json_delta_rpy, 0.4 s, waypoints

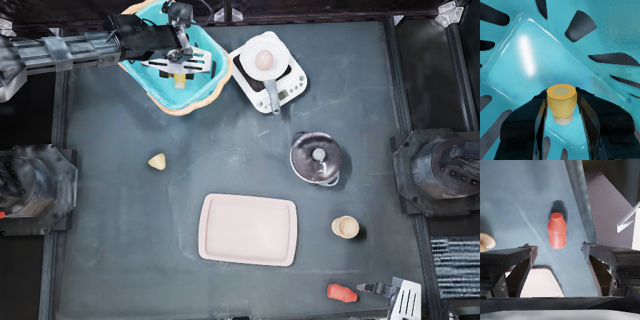R -270 -238 71, 11 32 -94, -94 34 1, 53. L 275 129 24, 24 6 -97, -11 -99 -9, 30. Camera -94 4 739, 20 -2 -98, -4 -100 1

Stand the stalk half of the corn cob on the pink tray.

{"right": {"grip": 0.81}, "left": {"position": {"x": -14.8, "y": -9.3, "z": 110.0}, "rotation": {"roll": -1.8, "pitch": -5.7, "yaw": -0.5}, "grip": 0.30}}
